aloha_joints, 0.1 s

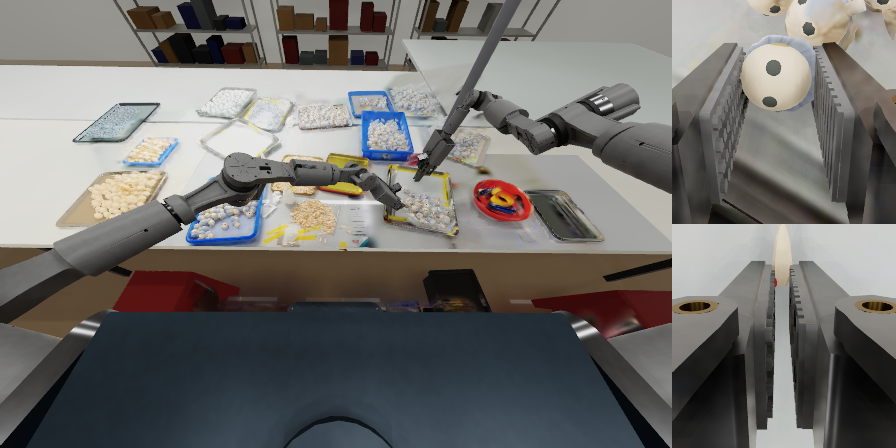R joints -22 70 74 -9 50 82 -108, 696 -370 24, -3 15 -99, 99 15 0, 5. L joints -2 115 15 -29 -126 22 17, 549 -261 25, 22 -67 -71, -95 -31 1, 23. Torso joints 11. Base. Head 0 57. Camera 62 2 618, 54 -1 -84, 0 -100 1
[-0.032, 2.007, 0.268, -0.515, -2.201, 0.387, 0.293, 0.28, -0.381, 1.225, 1.294, -0.149, 0.874, 1.434, -1.882, 0.06, 0.011, 0.000, 0.000, 0.000, 0.000, 0.998]

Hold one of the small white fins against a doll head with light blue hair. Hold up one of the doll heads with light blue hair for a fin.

[-0.033, 2.006, 0.270, -0.515, -2.205, 0.387, 0.293, 0.22, -0.381, 1.225, 1.295, -0.149, 0.873, 1.434, -1.882, 0.00, 0.011, 0.000, 0.000, 0.000, 0.000, 0.997]
